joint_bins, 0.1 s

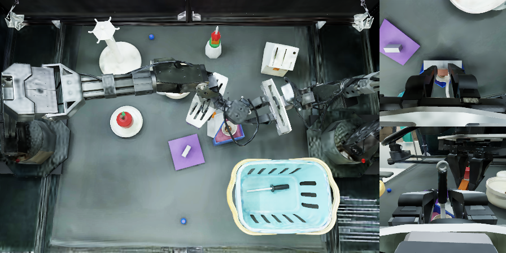R joints -47 5 70 -64 -78 17, 56 -147 127, -28 96 -10, 96 27 -6, 14. L joints 12 32 -20 -9 67 44, 83 -60 99, -11 -19 -98, 87 -50 0, 18. Camera -120 0 850, 21 0 -98, 0 -100 0

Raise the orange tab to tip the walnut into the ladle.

128 128 128 128 128 128 0 131 124 139 122 117 136 66
